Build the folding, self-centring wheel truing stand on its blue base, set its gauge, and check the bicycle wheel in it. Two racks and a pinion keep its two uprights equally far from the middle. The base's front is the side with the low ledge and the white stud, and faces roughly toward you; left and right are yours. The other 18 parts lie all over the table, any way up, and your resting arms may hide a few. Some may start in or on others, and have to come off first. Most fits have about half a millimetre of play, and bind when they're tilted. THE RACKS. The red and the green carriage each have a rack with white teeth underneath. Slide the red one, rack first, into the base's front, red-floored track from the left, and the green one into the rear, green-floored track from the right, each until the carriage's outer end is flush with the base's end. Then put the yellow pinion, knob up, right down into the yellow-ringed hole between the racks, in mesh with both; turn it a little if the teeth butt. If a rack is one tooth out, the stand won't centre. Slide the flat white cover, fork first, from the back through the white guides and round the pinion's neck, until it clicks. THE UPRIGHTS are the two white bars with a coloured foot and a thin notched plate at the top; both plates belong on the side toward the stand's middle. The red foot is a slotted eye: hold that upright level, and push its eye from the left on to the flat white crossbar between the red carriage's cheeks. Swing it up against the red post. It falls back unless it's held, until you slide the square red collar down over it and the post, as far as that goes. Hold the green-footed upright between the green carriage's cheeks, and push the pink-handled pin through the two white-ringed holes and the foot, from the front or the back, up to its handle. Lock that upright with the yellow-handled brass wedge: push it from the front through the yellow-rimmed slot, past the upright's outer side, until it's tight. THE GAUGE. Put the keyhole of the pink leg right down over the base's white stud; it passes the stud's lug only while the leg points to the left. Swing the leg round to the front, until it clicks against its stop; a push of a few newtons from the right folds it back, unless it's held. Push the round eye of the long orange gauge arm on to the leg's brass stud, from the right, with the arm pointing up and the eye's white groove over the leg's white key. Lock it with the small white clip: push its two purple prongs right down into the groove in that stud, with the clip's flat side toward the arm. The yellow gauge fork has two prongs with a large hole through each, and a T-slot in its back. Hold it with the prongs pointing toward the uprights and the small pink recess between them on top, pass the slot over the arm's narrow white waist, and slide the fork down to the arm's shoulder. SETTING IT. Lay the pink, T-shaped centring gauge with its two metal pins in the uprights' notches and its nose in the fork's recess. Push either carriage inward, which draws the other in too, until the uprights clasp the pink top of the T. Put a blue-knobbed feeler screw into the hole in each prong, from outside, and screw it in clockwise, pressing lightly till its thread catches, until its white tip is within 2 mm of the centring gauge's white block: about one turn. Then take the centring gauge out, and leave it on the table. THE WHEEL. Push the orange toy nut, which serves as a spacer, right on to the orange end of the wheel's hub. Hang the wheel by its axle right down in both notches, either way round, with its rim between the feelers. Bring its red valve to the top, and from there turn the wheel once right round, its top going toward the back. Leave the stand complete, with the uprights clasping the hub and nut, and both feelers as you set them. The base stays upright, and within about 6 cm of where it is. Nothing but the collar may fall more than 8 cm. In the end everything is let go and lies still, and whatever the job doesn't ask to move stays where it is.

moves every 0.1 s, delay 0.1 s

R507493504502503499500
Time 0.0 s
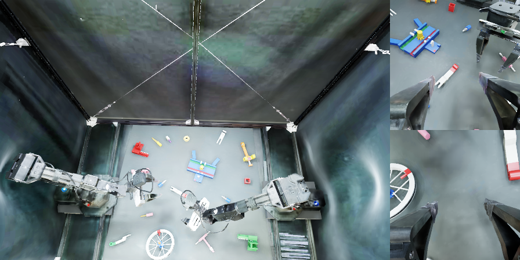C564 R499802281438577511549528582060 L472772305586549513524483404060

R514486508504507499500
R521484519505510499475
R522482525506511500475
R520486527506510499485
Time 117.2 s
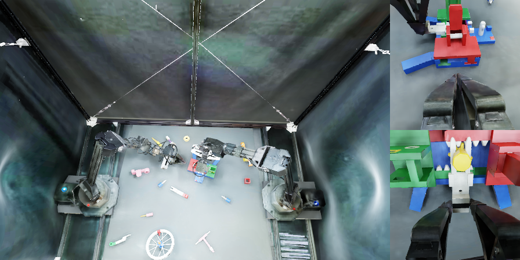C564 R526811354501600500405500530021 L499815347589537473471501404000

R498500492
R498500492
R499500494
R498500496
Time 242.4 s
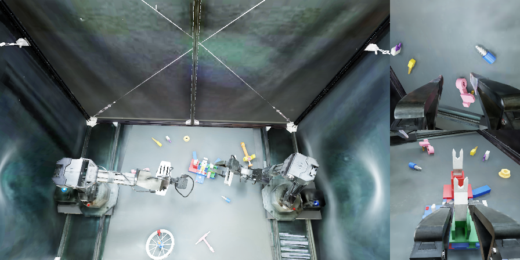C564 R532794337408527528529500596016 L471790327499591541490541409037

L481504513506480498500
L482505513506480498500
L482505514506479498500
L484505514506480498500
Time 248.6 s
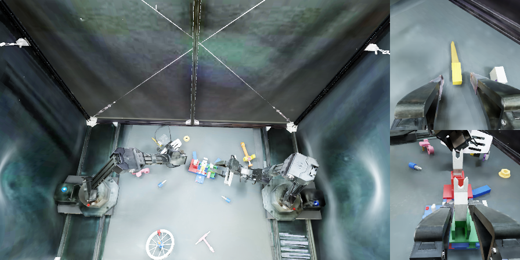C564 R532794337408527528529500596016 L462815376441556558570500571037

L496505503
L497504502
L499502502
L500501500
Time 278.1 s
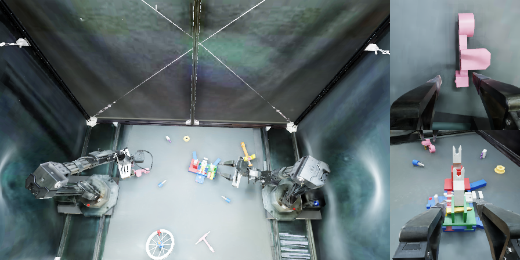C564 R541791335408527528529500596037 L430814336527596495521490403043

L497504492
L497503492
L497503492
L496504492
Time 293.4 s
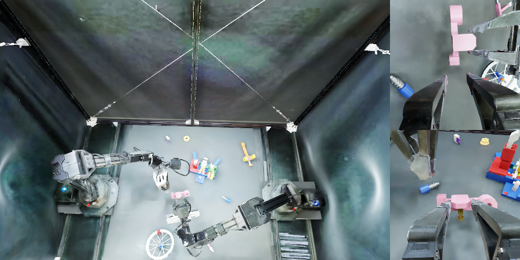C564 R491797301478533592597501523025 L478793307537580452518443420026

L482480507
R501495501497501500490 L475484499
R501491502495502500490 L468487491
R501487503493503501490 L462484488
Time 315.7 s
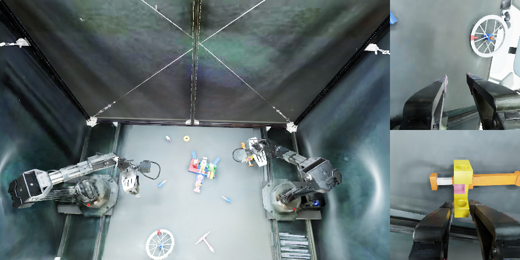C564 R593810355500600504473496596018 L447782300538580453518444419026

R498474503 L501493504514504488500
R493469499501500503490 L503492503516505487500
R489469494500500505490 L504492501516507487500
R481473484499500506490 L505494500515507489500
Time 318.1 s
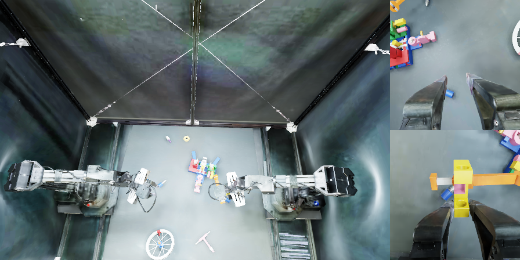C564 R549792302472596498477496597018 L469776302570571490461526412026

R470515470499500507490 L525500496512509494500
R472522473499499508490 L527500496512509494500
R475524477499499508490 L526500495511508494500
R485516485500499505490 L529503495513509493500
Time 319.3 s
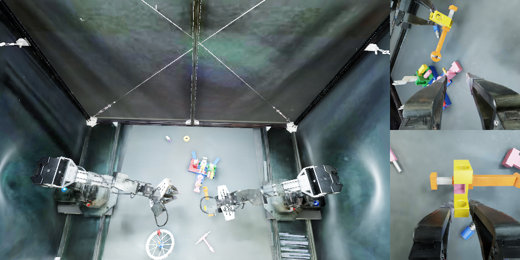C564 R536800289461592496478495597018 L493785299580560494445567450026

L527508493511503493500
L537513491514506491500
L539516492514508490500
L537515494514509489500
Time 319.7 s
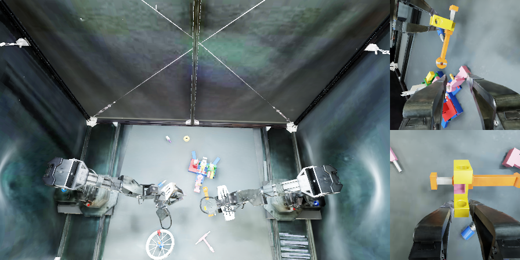C564 R536801289461592496478495597018 L503791298583555498447578466026

L526507494509507492500
L522505494508507492500
L523504494508507492500
L522505495509507492500
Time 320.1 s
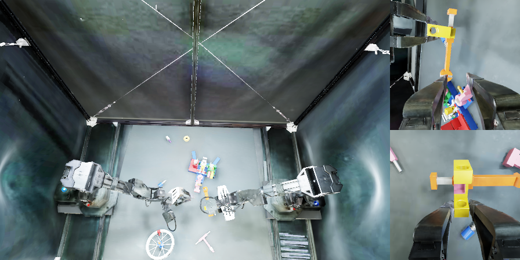C564 R536801289461592496478495597018 L510796297587549496451585480026

L517501495506505493500
L515499497505504493500
L514499497504504494500
L513497498504504494500
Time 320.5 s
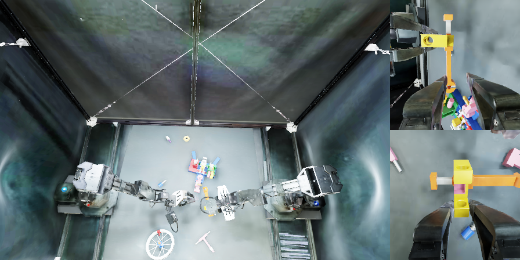C564 R536801289461592496478495597018 L515799296589545495455589490026

L512497500503503494500
L512496500503503494500
L512496500503502494500
L511496499503502495500
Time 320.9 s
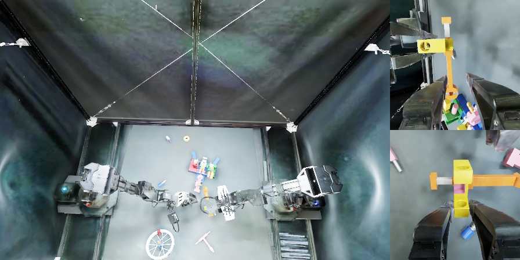C564 R536801289461592496478495597018 L518801296591541493459591495026

L509495498502502496500
L506494499500501497500
L504492499
L503492500
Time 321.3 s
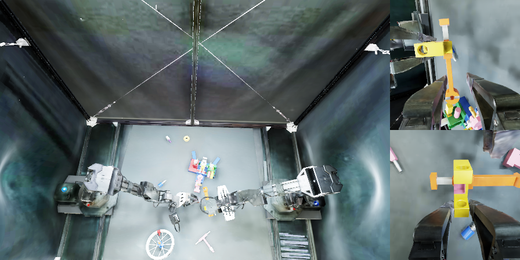C564 R536801289461592496478495597018 L519801295591540493460592498026

L503492500
L503492500
L503493500
L503494500
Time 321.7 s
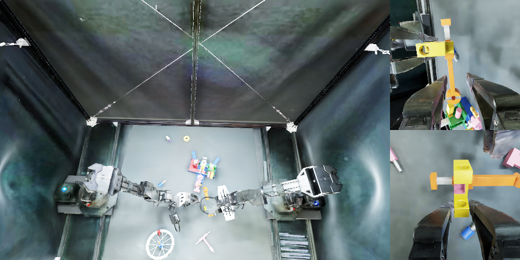C564 R536801289461592496478495597018 L520801295592539493461592498026

L502495500
L501495500
L501496500
L501496500
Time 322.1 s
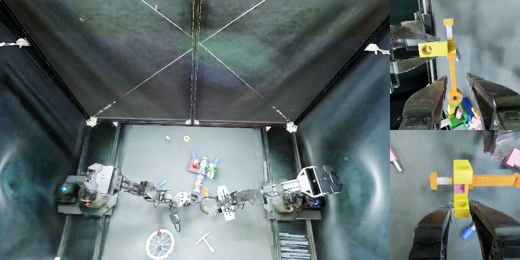C564 R536801289461592496478495597018 L520800295592538493461592497026

L500497500
hold
hold
hold
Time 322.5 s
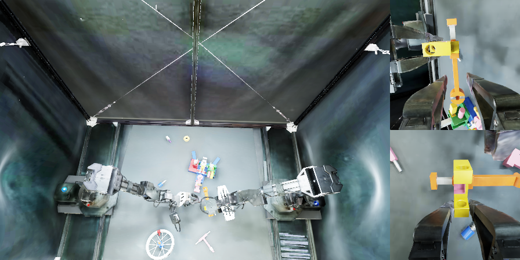C564 R536801289461592496478495597018 L520799295592538493462592497026

hold
L504503500
L509504499
L512506500501499501500
L512511500
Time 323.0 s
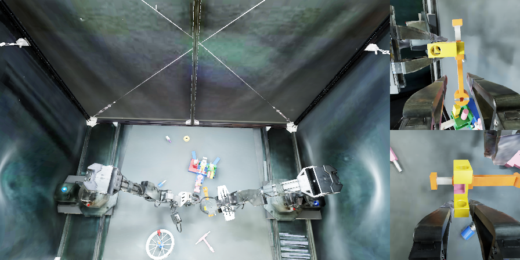C564 R536801289461592496478495597018 L522798295593536493463593497026

L509512500
L507512498
L506512498
L506511499
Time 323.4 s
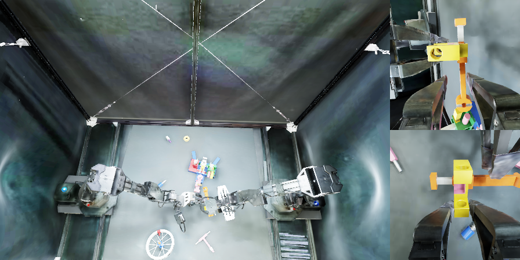C564 R536801289461592496478495597018 L526799295593537494463593496026

L506511498
L505511498
L505512499
L506511498
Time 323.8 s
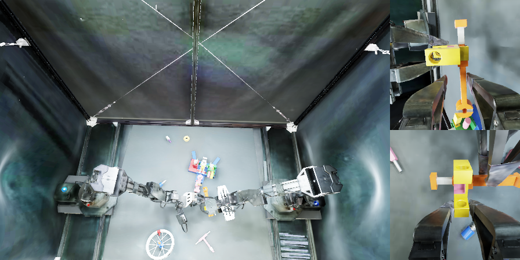C564 R536801289461592496478495597018 L528800295593537494463593496026

L504511499
L501510499
L500508499
L500508498
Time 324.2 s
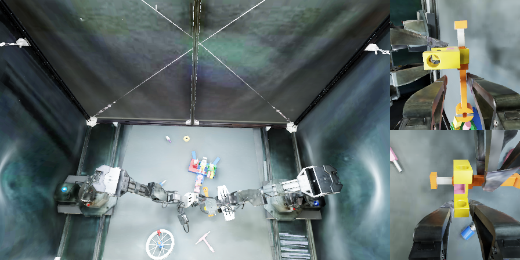C564 R536801289461592496478495597018 L529801295593537494463593496026

L500508499
L499508499
L499506499
L499503499
L499502499
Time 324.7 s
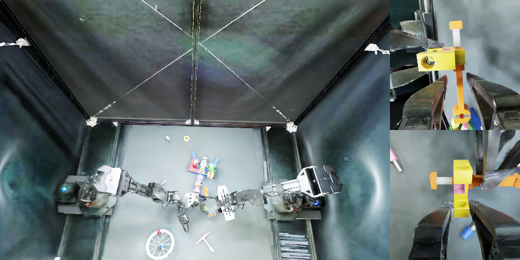C564 R536801289461592496478495597018 L529802295592538494462592497026

hold
hold
hold
L500501499500500501474
L500501500500500501474
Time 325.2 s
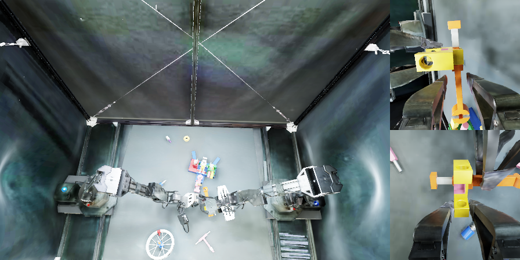C564 R536801289461592496478495597018 L529803295592538494461592498014

L500500500499500500487
L500499500500500500494
L501499499500500499494
L500499500500500500494
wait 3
L501498500
hold
hold
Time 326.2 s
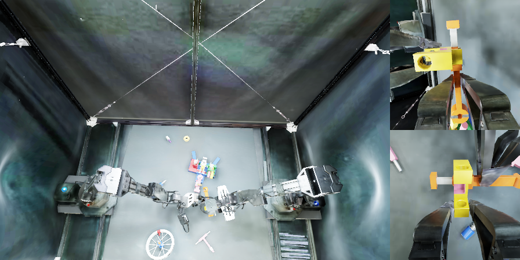C564 R536801289461592496478495597018 L529803295592539494461592497007

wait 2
R500499499498501499490
R500499498497502499490
R500499495
R500499493
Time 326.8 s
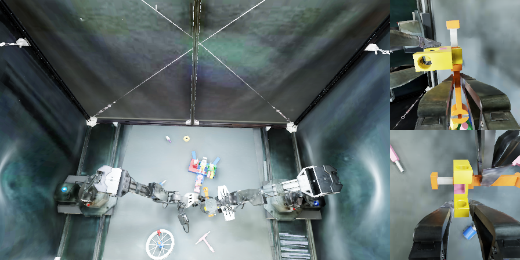C564 R537801289462592495479497598018 L529803295592539494461592498007

R500499492
R501499489
R501499489
R501499490
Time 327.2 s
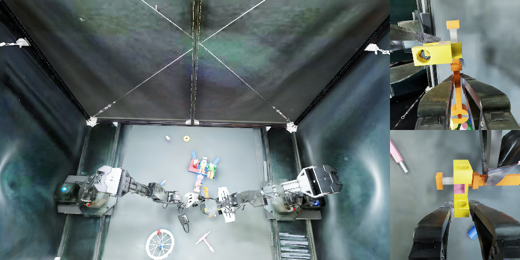C564 R537801286462592495480498598018 L529803295592539494461592498007

R501499491
R501500492
R501499495
R500499497
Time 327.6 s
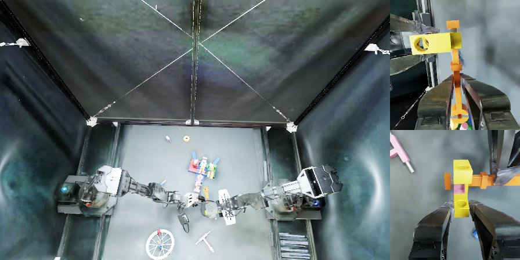C564 R537801284462592494480497598018 L529803295592539494461592498007

hold
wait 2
R501500498
R501497499
R502494499
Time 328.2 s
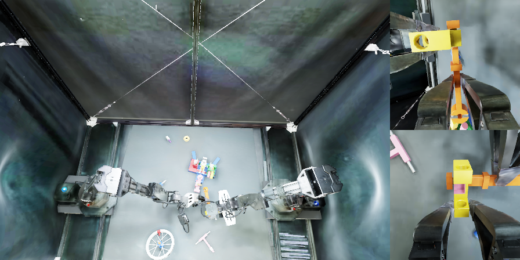C564 R538801283462592495479497598018 L529803295592539494461592498007

R503490500
R504487500
R504485500 L499502500
R504485500 L498505500
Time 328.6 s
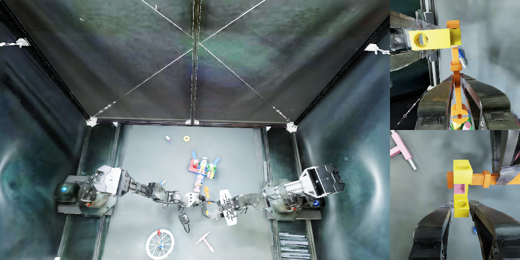C564 R539798284463593495479497598018 L530800295593537494463593497007

R503488500 L496508500
R501492499 L496510499
R499494499 L495512499
R499494499 L494513499500501503494
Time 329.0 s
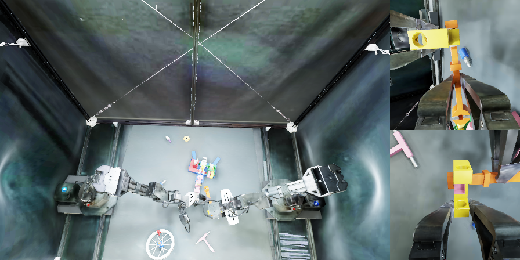C564 R540797284463593495480497598018 L531799295593535494464593497007

R499494499 L495512499500501503494
R499495499 L495512499500501503494
R499496500 L495511499501500503494
R499496500 L494513498501500504494
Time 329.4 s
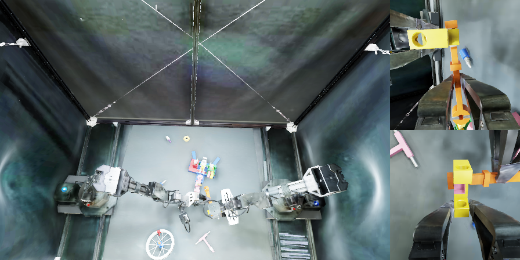C564 R540796284463593495479497598018 L531799295594535494465594496007

R499497499 L495513499501500503494
R498499499 L496511499501501503494
R498499499 L497508500
hold
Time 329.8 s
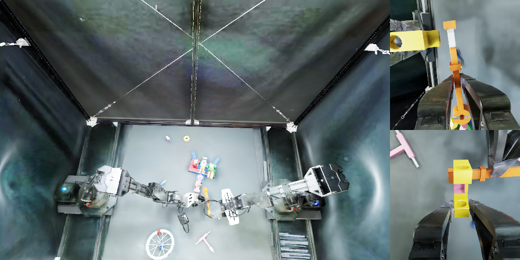C564 R540795284462592494479497598018 L529804295592540494460592498007

R500502500 L502496500
R500502500 L502496501
L502496500
L501497500
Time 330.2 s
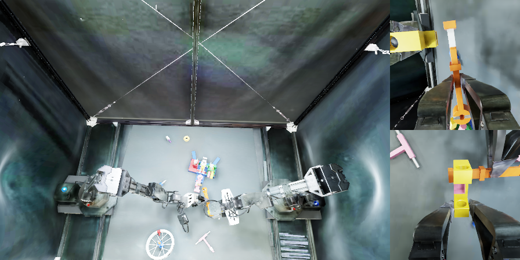C564 R540795284462592494479497598018 L529804295592539493461592498007

R500502501 L501497500
R500502501 L501497500
L501498499
L501498500
L501498499
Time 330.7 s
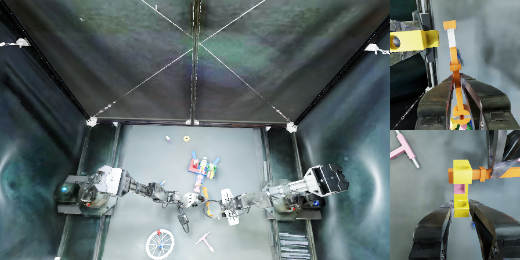C564 R540795284462592494479497598018 L529803295592539493461592497007

L501497500
L501497500
L501498501
L501498500
L501498499
hold
hold
L501497501
L501498500
L501498500
hold
L501498500
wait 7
R503492498500503498490
R506485497499507495490
R513485491499511491490
R520489487499514489490
R527500483499515487490
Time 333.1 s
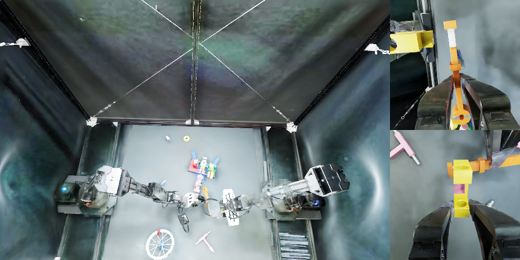C564 R544793282472596497493501600018 L529803295592539493461592497007

R530507483500515486490
R531514483500514486490
R530519484500514486490
R521515489500509490490
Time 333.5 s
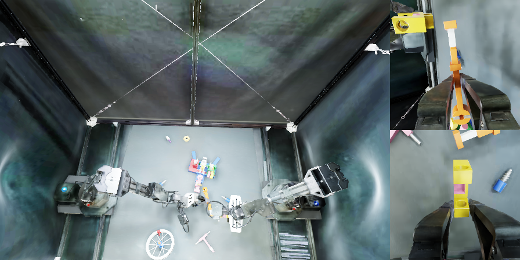C564 R553796276487599500513502599018 L529803295592539493461592497007

R517519494500507491490
R515522497500507492490
R515523497500507492490
R513520497500506493490
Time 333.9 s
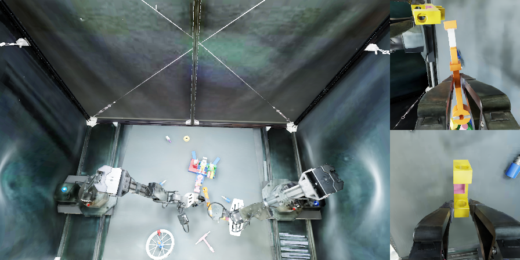C564 R557801274494600500521502598018 L529803295592539493461592497007

R512516497500504494490
R509514499500503496490
R507513501
R507512501
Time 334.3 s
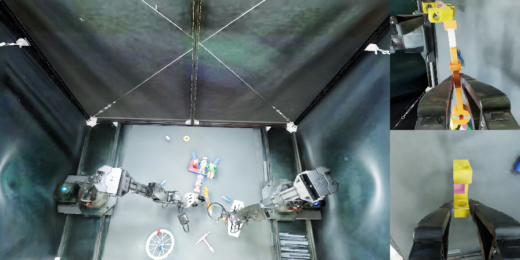C564 R558806273499600499526501596018 L529803295592539493461592497007

R506511501
R507509501
R506508501
R507508502
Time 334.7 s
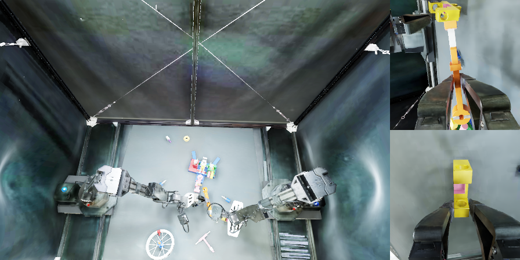C564 R558809273499600499527502596018 L529803295592539493461592497007

R506506501
R507504501
R506502501
R506502501
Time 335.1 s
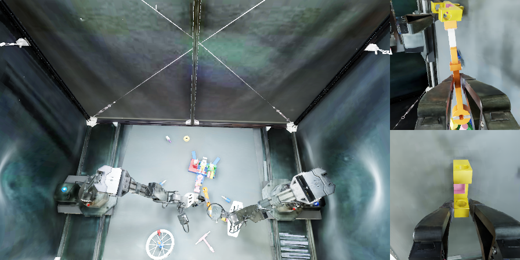C564 R558810273499600499527502596018 L529803295592539493461592497007

R507503502
R507503502
R505502501
R502501500
hold
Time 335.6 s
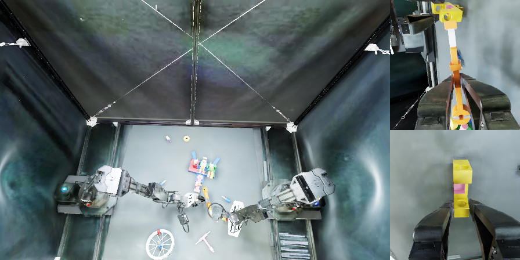C564 R560811273500600499527501596018 L529803295592539493461592497007

hold
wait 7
R501500500501500500521
R500500501501500500521
R500500500500499500518
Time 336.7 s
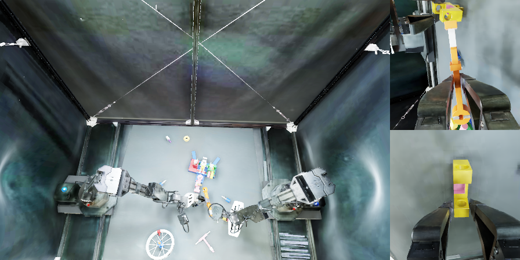C564 R560811273500600500527500596034 L529803295592539493461592497007

hold
hold
hold
hold
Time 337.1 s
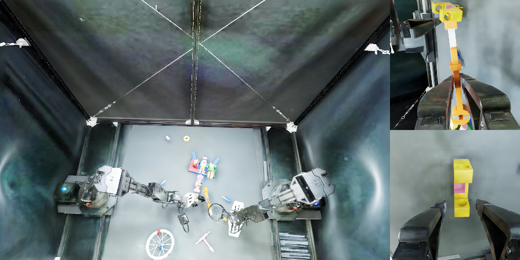C564 R560811273500600500526500596037 L529803295592539493461592497007

R499493500
R500488500
R498475499 L499494500496500499494
R495463498 L498489501492500499494
R493467498497500506500 L495483501486500498494
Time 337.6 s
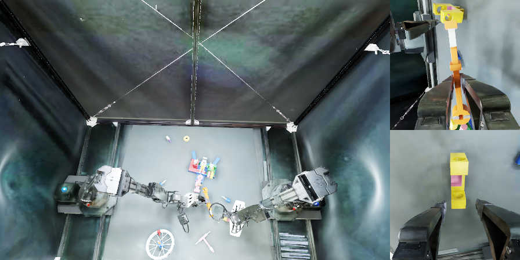C564 R561807273502600500526499596037 L529802294592538492462592495007

R493477498494500510500 L491484504483500498494
R491482500491501515500 L487488506481500497494
R491485502489502517500 L485489506481500497494
R488487504489502519500 L483491505481501497494
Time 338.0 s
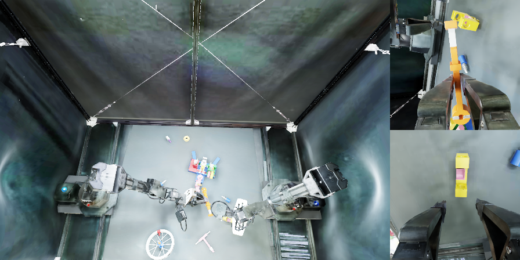C564 R559798273488599492525511596037 L527796294594531483465589472007

R486490506489503520500 L482492505481501497494
R484492507491504521491 L482494505481501497494
R482493508492504521491 L481496505481500498494
R479495510494504522489 L481496506481500498494
